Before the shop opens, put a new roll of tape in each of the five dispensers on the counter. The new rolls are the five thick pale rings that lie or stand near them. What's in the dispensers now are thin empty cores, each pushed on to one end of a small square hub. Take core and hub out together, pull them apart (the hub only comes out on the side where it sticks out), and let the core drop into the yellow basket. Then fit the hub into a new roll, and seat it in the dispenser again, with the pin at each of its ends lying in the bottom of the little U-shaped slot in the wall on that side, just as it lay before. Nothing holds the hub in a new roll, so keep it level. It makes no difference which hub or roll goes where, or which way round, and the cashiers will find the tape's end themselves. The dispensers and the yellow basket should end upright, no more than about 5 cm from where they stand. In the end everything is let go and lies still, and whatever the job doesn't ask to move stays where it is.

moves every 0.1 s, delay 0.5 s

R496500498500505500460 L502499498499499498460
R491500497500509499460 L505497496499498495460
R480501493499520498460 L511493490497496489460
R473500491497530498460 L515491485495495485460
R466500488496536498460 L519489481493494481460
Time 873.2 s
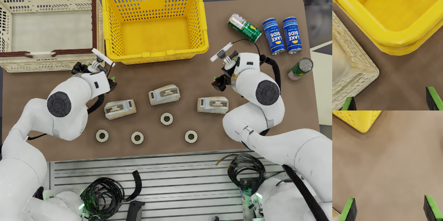C581 R553830345480588544575485565088e604716228 L443826341516585550587511452088e400717214

R473499490497529499469e477503497 L512493489496497488460
R470500490497533499479e481503508 L513492488495497486464
R479501494498523499489 L507496492496497490473
R471500493495527501500 L515490486495499485482
R467502490494536505500 L517490483492496481491
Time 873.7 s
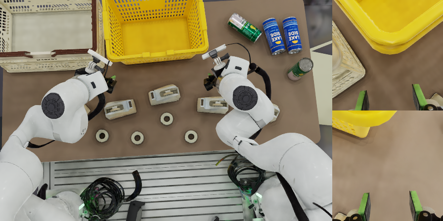C581 R543831341495589544592487537045e596716227 L449822336530583546591489461049e394717212

R471500491495524502500 L515492487494498485500
R472498493495525504500 L513492488494499486500
R468503488494537508500 L517490485491498481500
R453501483491542510500 L525484479489500474500
R457499488492542511500 L520486480489500474500
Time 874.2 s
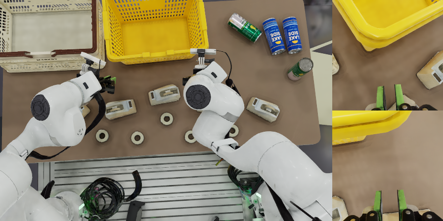C581 R529832334515593533598490482023e591718234 L456818330548578541587462469013e382719211

R468501489494540512500 L521487481490502475500
R474500489495539513500 L522486481490503475500
R487500495497531511500 L522487480490504474500e461529522
R495501499498523509500 L520486481490505473500e464531523
R500501499499513505500 L520486482491506474500
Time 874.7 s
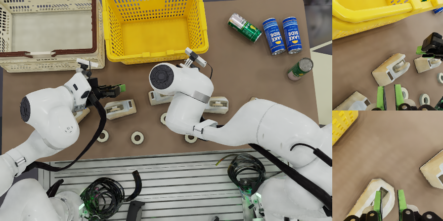C581 R510832328515598510568497426023e593722256 L465812321573562530568429481013e364726214

R500500499500505502500 L521487483492507474500
L517489487494506479500
L513492489495505483500
L507494494497503490500
L504497497499501495500
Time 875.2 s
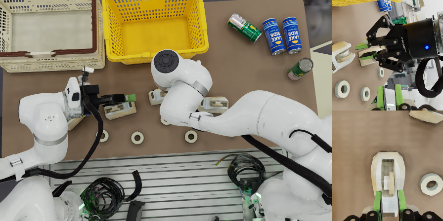C581 R503832325500600500523500403023e593723261 L477804310596525514527404493013e345740224

hold
hold
hold
hold
R499502498
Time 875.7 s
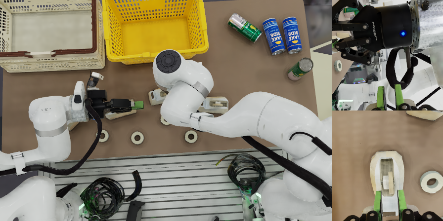C581 R503832325500600500522500402023e593723260 L482801305600501506501400500013e337752234

R498503497
R497508497
R498511499500499500500
R499515500
R500516501
R499513501
R499510501
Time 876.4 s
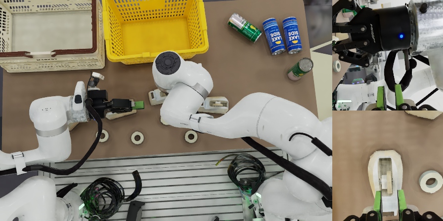C581 R502833324500600500522500402023e593723260 L483800305600500506500400500013e336753234

R499505501
R500503501
R499502500500500500477
R499502501500500500477
R499502501500500501480
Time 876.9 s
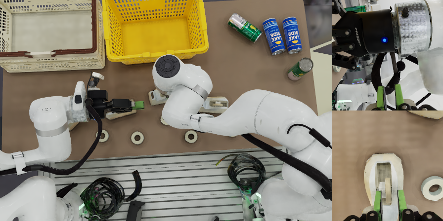C581 R502840324500600500523500403023e593724263 L483800305600500506500400500013e336753234

R499501501500500501490
R500501500499500500494
R500501500499500500494
R500495500499500500494
R500489500
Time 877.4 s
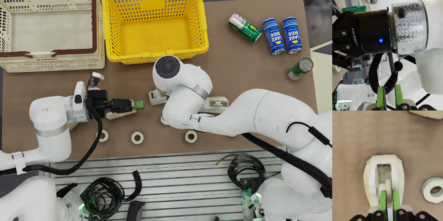C581 R502841324499600500522501403007e593725264 L483800305600500506500400500013e336753234

R500471500
R500457499
R501446495500493499494 Le504495499
R501443492500486500494 Le504494499
R502442487500474500494
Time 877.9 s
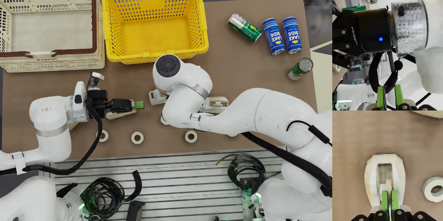C581 R502840324499600499522500403007e593724262 L483800305600500506500400500013e336752234

R503443483500464500494
R502455478499457500494
R502465478499454500494
R502481478499452500494 L503501500
R501489478500453501494 L506501501
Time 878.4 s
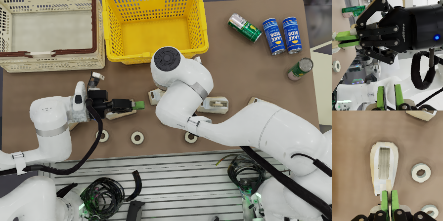C581 R502813322499600501544501410007e591720247 L483800305600501506501400500013e337752234

R502497481500462501494 L519501502
R502500486500470500494e506499489 L529503503
R500499492500482500494e505499498 L526503503
R500499496500491500494 L514502504
R501499500500496500494 L500500503
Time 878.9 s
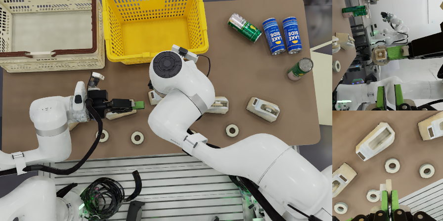C581 R502798310500600499597500476007e589718230 L483800305600500506500400500013e338751236

hold
hold
hold
hold
L502502499
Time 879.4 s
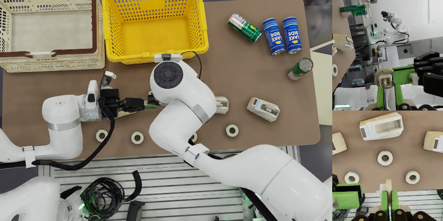C581 R503798307500600499600500507007e590717225 L492801306600501506501400500013e341752245

L504503498
L509504499
L512503501
L514501502
L514501502
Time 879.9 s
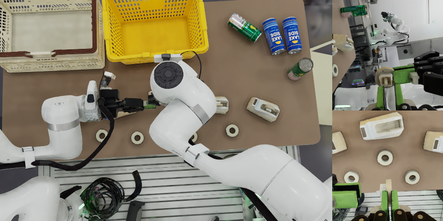C581 R503798306500600499600500507007e590717225 L492801306600501506501400500013e341752246

L509501502
L506502502
L503502501500500500486
L502502500500500500486
L501501501500500500489
